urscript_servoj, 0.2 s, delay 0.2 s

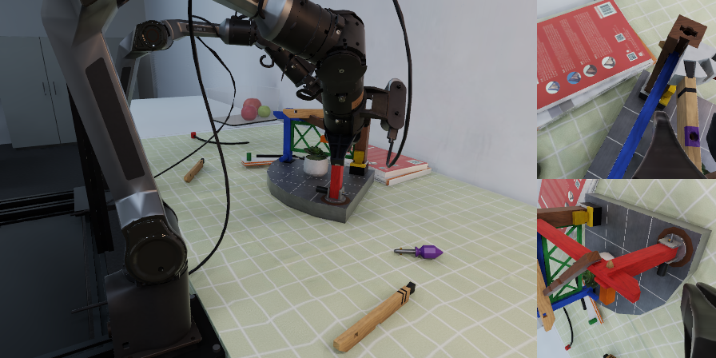R joints -7 79 -52 54 48 3, 342 -200 181, 48 52 -71, -49 -51 -71, 0. L joints -23 110 -102 -9 42 7, 491 67 218, 62 -36 -70, -47 -88 4, 28. Camera -46 -676 337, 42 84 -34, 89 -45 0
servoj([-0.1146, 1.3830, -0.9114, 0.9436, 0.8398, 0.0577]) # right
rq_move(255) # right
servoj([-0.4052, 1.9269, -1.7877, -0.1541, 0.7290, 0.1191]) # left
rq_move(183) # left

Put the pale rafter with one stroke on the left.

servoj([-0.2625, 1.9284, -1.8904, -0.3049, 0.8230, -0.0427]) # left
rq_move(180) # left
